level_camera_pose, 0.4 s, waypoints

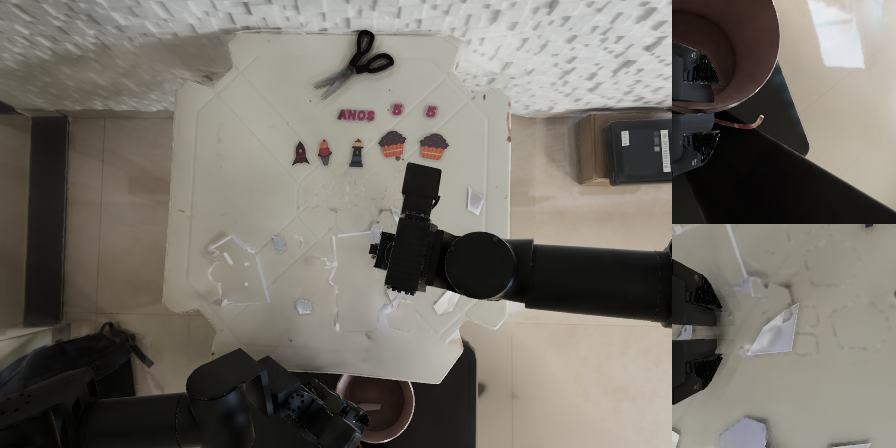R 59 879 8, 0 100 0, 98 0 -22, 12. L -17 931 -312, 47 72 -51, -56 -20 -80, 10. Camera 895, -5 100 7, 100 5 0
R515720252500600500598500478012 L496733172547572449444480420010

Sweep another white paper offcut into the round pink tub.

R513720247500600501598500480012 L496733172547571449444480420000
